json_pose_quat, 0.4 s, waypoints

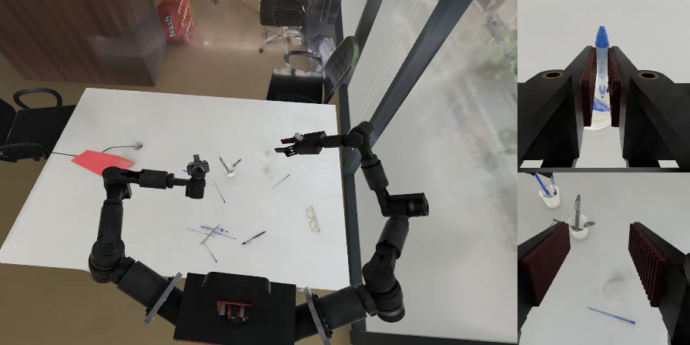R 609 -88 362, 31 68 -67, 90 -43 -1, 47. L 610 327 137, 59 27 -76, 34 -94 -6, 9. Camera -91 -42 1367, 48 3 -88, 10 -99 2
{"right": {"position": [0.609, -0.088, 0.362], "rotation": [0.223, -0.772, -0.488, -0.341], "gripper": 0.047}, "left": {"position": [0.610, 0.327, 0.137], "rotation": [0.088, -0.927, -0.153, -0.332], "gripper": 0.009}}

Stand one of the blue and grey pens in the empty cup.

{"right": {"position": [0.611, -0.090, 0.364], "rotation": [0.222, -0.773, -0.487, -0.339], "gripper": 0.049}, "left": {"position": [0.610, 0.327, 0.133], "rotation": [0.085, -0.927, -0.154, -0.331], "gripper": 0.025}}
